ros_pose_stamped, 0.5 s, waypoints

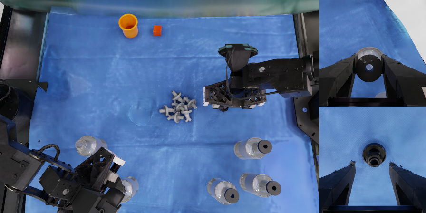R 23 -163 40, 0 1 -100, -1 -100 -1, 37. L -214 113 177, -28 -46 -84, -86 51 1, 25. Camera -142 5 680, 24 4 -97, 1 -100 -4
right_pose: {position: {x: 0.0233, y: -0.1630, z: 0.0400}, orientation: {x: -1.000, y: 0.003, z: -0.002, w: 0.004}}
right_gripper: {position: 0.0371}
left_pose: {position: {x: -0.2136, y: 0.1133, z: 0.1772}, orientation: {x: 0.475, y: -0.834, z: 0.134, w: 0.246}}
left_gripper: {position: 0.0253}

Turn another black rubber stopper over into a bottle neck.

right_pose: {position: {x: 0.0235, y: -0.1648, z: 0.0300}, orientation: {x: -1.000, y: 0.003, z: -0.002, w: 0.000}}
right_gripper: {position: 0.0378}
left_pose: {position: {x: -0.2129, y: 0.1132, z: 0.1597}, orientation: {x: 0.475, y: -0.834, z: 0.135, w: 0.246}}
left_gripper: {position: 0.0000}
